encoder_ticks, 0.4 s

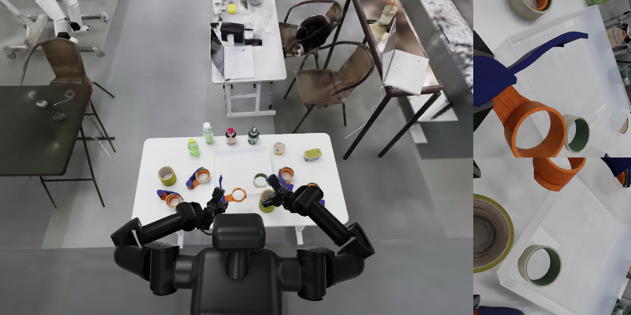R joints -23 -49 36 -120 -63 65 -13, 422 -148 152, 43 37 -82, 66 -75 0, 106. L joints -27 51 -62 -124 75 33 51, 388 101 135, 65 -22 -73, -39 -92 -6, 43. Camera -100 -17 1474, 49 3 -87, 3 -100 -2
1791,1489,2456,686,1332,2786,1897,106,1745,2630,1340,638,2903,2424,2625,43

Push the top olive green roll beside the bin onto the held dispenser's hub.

1801,1487,2450,680,1328,2783,1891,107,1745,2630,1340,638,2903,2424,2625,0
